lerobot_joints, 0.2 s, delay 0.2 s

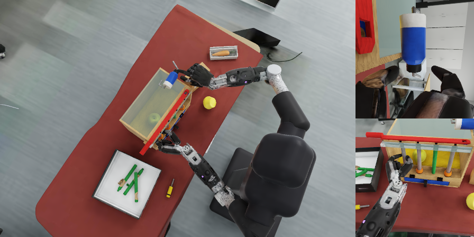R joints -51 -58 45 -91 31 42 -13, 514 -252 258, 96 0 -27, 27 -5 96, 49, tips 19 4 142, 22 76 147, 4 36 87, -12 31 84, -31 30 83. L joints -35 -17 -6 -70 -9 14 39, 503 22 148, 91 -39 15, 39 92 3, 14, tips 14 24 139, 12 63 144, 15 37 84, 30 31 80, 47 27 75. Camera 324 192 1409, 10 -21 -97, -91 -42 0
{"right_j1.pos": -50.6, "right_j2.pos": -57.6, "right_j3.pos": 44.9, "right_j4.pos": -90.5, "right_j5.pos": 30.9, "right_j6.pos": 42.4, "right_j7.pos": -13.4, "right_grip.pos": 48, "right_thumb_x.pos": 19.4, "right_thumb_y.pos": 3.6, "right_thumb_z.pos": 141.8, "right_index_x.pos": 22.2, "right_index_y.pos": 75.9, "right_index_z.pos": 146.7, "right_middle_x.pos": 4.2, "right_middle_y.pos": 36.0, "right_middle_z.pos": 87.4, "right_ring_x.pos": -12.2, "right_ring_y.pos": 30.9, "right_ring_z.pos": 84.3, "right_little_x.pos": -30.7, "right_little_y.pos": 30.2, "right_little_z.pos": 82.5, "left_j1.pos": -34.8, "left_j2.pos": -17.2, "left_j3.pos": -5.9, "left_j4.pos": -70.3, "left_j5.pos": -9.3, "left_j6.pos": 14.1, "left_j7.pos": 38.6, "left_grip.pos": 14, "left_thumb_x.pos": 13.7, "left_thumb_y.pos": 24.0, "left_thumb_z.pos": 139.3, "left_index_x.pos": 12.3, "left_index_y.pos": 62.6, "left_index_z.pos": 144.0, "left_middle_x.pos": 14.5, "left_middle_y.pos": 37.0, "left_middle_z.pos": 84.0, "left_ring_x.pos": 29.7, "left_ring_y.pos": 30.7, "left_ring_z.pos": 79.9, "left_little_x.pos": 46.6, "left_little_y.pos": 26.9, "left_little_z.pos": 74.9}

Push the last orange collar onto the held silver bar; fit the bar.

{"right_j1.pos": -50.6, "right_j2.pos": -57.6, "right_j3.pos": 44.9, "right_j4.pos": -90.5, "right_j5.pos": 30.9, "right_j6.pos": 42.4, "right_j7.pos": -13.4, "right_grip.pos": 55, "right_thumb_x.pos": 19.4, "right_thumb_y.pos": 3.8, "right_thumb_z.pos": 141.8, "right_index_x.pos": 22.2, "right_index_y.pos": 75.7, "right_index_z.pos": 146.7, "right_middle_x.pos": 4.2, "right_middle_y.pos": 36.0, "right_middle_z.pos": 87.4, "right_ring_x.pos": -12.2, "right_ring_y.pos": 30.9, "right_ring_z.pos": 84.3, "right_little_x.pos": -30.7, "right_little_y.pos": 30.2, "right_little_z.pos": 82.5, "left_j1.pos": -34.8, "left_j2.pos": -17.3, "left_j3.pos": -5.8, "left_j4.pos": -69.8, "left_j5.pos": -9.3, "left_j6.pos": 14.2, "left_j7.pos": 38.5, "left_grip.pos": 0, "left_thumb_x.pos": 13.7, "left_thumb_y.pos": 23.7, "left_thumb_z.pos": 139.4, "left_index_x.pos": 12.3, "left_index_y.pos": 62.3, "left_index_z.pos": 143.9, "left_middle_x.pos": 14.5, "left_middle_y.pos": 37.0, "left_middle_z.pos": 84.0, "left_ring_x.pos": 29.7, "left_ring_y.pos": 30.7, "left_ring_z.pos": 79.9, "left_little_x.pos": 46.6, "left_little_y.pos": 26.9, "left_little_z.pos": 74.9}
